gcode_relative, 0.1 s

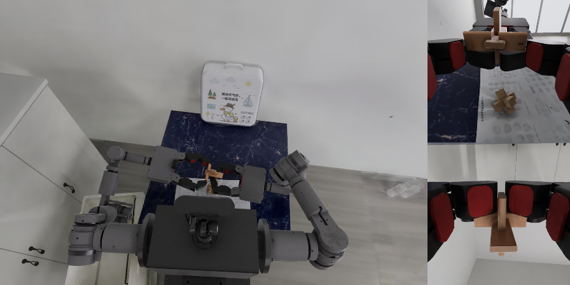R 383 9 151, 18 98 -7, -98 18 0, 1. L 377 21 185, -11 -97 -20, -99 12 -7, 70. Camera -156 -29 1333, 54 2 -84, 4 -100 1

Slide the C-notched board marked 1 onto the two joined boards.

T1 G91 G1 X0.0 Y0.0 Z0.0 A0.0 B0.0 C0.0 S0.0
T2 G91 G1 X0.0 Y-0.5 Z0.8 A0.0 B0.0 C0.0 S58.5
